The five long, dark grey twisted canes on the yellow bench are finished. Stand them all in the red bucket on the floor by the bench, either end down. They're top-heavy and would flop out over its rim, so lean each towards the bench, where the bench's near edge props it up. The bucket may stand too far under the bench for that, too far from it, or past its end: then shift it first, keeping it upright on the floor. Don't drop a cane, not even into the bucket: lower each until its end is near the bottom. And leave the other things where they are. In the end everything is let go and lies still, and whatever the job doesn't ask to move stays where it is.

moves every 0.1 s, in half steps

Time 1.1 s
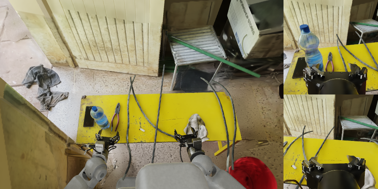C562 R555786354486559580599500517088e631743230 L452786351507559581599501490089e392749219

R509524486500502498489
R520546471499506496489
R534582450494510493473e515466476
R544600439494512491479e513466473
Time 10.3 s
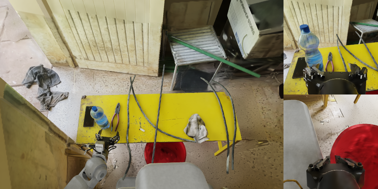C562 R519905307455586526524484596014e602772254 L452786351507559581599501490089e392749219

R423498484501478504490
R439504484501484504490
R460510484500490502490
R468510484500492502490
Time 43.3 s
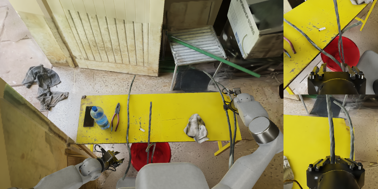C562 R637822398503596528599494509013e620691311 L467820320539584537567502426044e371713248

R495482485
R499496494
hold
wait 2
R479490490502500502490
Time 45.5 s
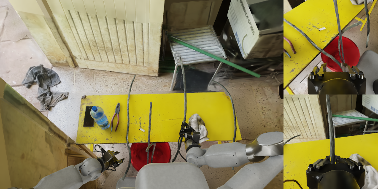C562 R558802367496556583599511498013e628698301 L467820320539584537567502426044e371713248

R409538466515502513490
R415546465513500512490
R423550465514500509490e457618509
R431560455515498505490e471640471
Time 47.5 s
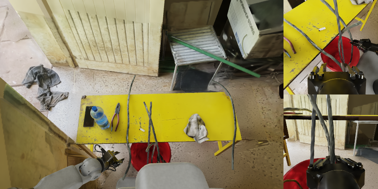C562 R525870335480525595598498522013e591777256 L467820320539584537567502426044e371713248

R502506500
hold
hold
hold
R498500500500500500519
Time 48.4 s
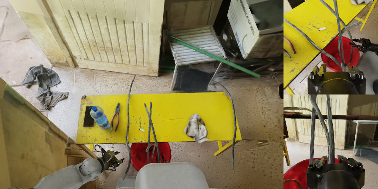C562 R525871335480525595598497522031e591777256 L467820320539584537567502426044e371713248

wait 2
R504496481
R509490463
R526476449494500499500
R536460447489500496500e578466455
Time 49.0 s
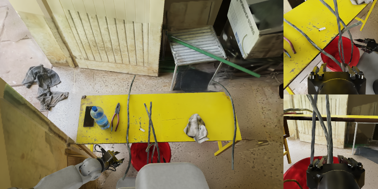C562 R528867328480528594597496522031e597774253 L467820320539584537567502426044e371713248

R542444475485500495500e593452464
R539434502481502496500
R544420532480502494500
R537418537480500494500
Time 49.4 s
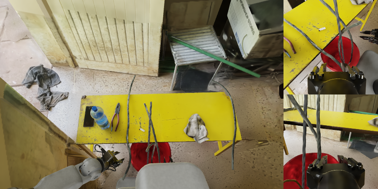C562 R539856328483543589597492522031e617761251 L467820320539584537567502426044e371713248

R541408549478500490507
R546402552473500489507
R545390560473498489510
R546390562473498487507
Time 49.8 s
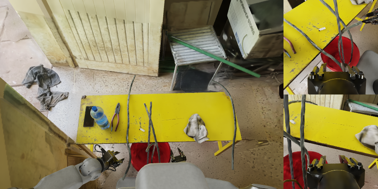C562 R551839338489563577596487525040e632743258 L467820320539584537567502426044e371713248

R551390567473498487505e549414518
R554394570473498487500e538422516
R567408576475500487500
R575420582477502489500
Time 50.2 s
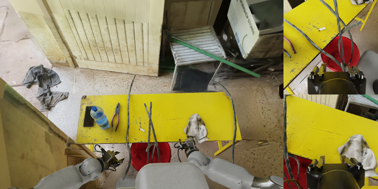C562 R564821352495580560594483529043e639728262 L467820320539584537567502426044e371713248

R592446585478506490500
R600464587480508494500
R607486581485510495500
R608496575487512497500e505448544
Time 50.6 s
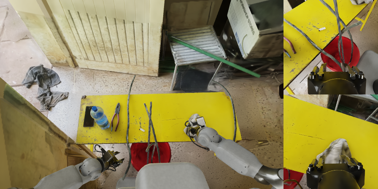C562 R582815367500588547595485528043e640721268 L467820320539584537567502426044e371713248

R605508559487514499500e505436550
R608506557489514498500
R610512548488514501500
R618512546488516501500
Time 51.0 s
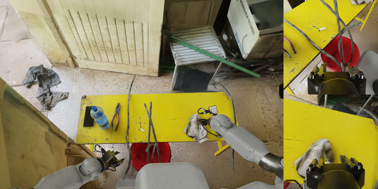C562 R602818378503592539597488521043e640710277 L467820320539584537567502426044e371713248

R625510539486518503500
R630508534487518505500
R639502528488520503500
R637500520486522503500
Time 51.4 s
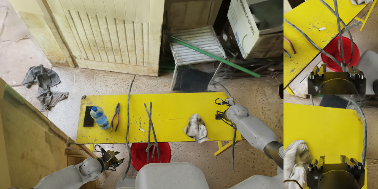C562 R626820383502596528599495509043e638700286 L467820320539584537567502426044e371713248

R632496515486522503500
R636492514488520501500
R612492509492516500500
R591490507493514497500
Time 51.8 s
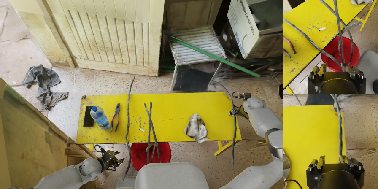C562 R648820385502598520600499497043e631693297 L467820320539584537567502426044e371713248

R558494502494510499500e468488542
R544492505497506497500
R525496501
R508500498
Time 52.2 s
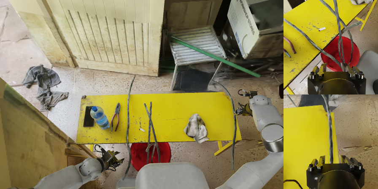C562 R655819386504598518600498494043e627692303 L467820320539584537567502426044e371713248

hold
hold
R500524500
R500548502
R501562504
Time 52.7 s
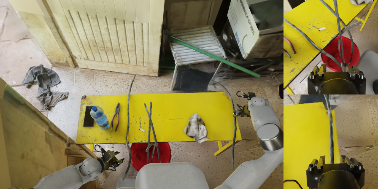C562 R654825386503598518600498494043e625696305 L467820320539584537567502426044e371713248

R506564507
R506552507e466546532
R508538507e469536527
R511522504
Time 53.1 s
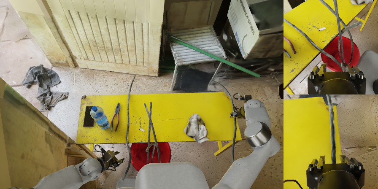C562 R654835387503598518600498494043e620704310 L467820320539584537567502426044e371713248

R508516500
R503506503500500500460
R499502504500500502460
R502500502500500500469
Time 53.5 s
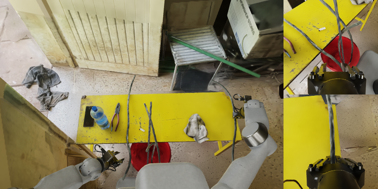C562 R655837387503598517600498494012e619706311 L467820320539584537567502426044e371713248

R502500500500500500488
R500500500500500500488
R500500500500500500488
R500480500
R500460500
R503438493508500500490
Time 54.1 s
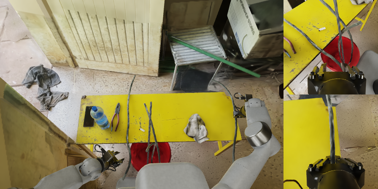C562 R655831387503598518600498494013e621701309 L467820320539584537567502426044e371713248

R503428483514500499490
R493444477513500501490e537422455
R482462483509498502490e520442469
R490480490
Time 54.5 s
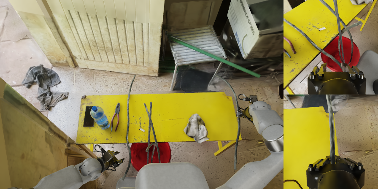C562 R655821384504597526600498494013e628688302 L467820320539584537567502426044e371713248

R499494496
R500500498
R502498500
hold
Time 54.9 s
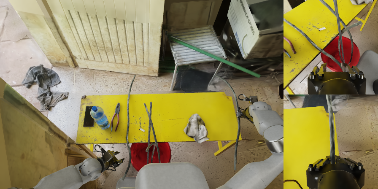C562 R654821384503597526600498494013e628687300 L467820320539584537567502426044e371713248

R504498501
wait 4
R480496492504500499490
R460494486506502499490
R420492472508500500490
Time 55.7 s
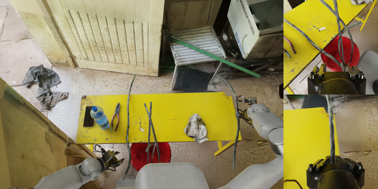C562 R651819382507595530600495493013e631684296 L467820320539584537567502426044e371713248

R399488466510500498490
R380486454512500497490
R373482451514500497490
R365480443516500499490
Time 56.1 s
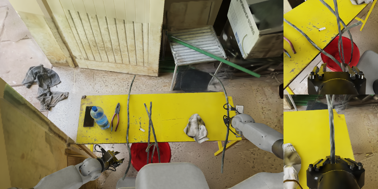C562 R632815374513591540599491490013e637680285 L467820320539584537567502426044e371713248

R363478441518500498490
R363480441520498500490
R364480445522498499490e514528479
R374486447525498501490e506532499
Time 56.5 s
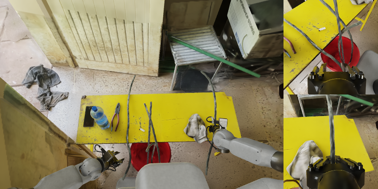C562 R607810365516582555599490486013e640683280 L467820320539584537567502426044e371713248

R377490453526496505490
R389496458524498505490
R391498466524498505490
R396504471526496507490e466560571
